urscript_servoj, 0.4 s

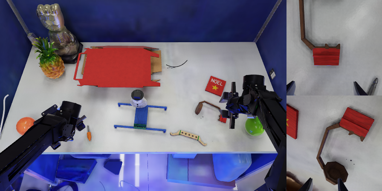R joints -13 95 68 -37 -16 87, 393 -342 95, 44 16 -88, -90 15 -42, 27. L joints -17 91 58 -39 -22 -51, 338 268 61, 35 27 -90, 61 -79 0, 65. Camera 4 -4 846, 52 -4 -85, -7 -100 0
servoj([-0.2209, 1.6571, 1.1796, -0.6420, -0.2846, 1.5271]) # right
rq_move(177) # right
servoj([-0.2973, 1.5960, 1.0189, -0.6747, -0.3858, -0.8917]) # left
rq_move(69) # left

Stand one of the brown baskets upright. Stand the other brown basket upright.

servoj([-0.2863, 1.9054, 1.4686, -0.8984, -0.3954, 1.6430]) # right
servoj([-0.2973, 1.5961, 1.0209, -0.6815, -0.3858, -0.8923]) # left
rq_move(73) # left
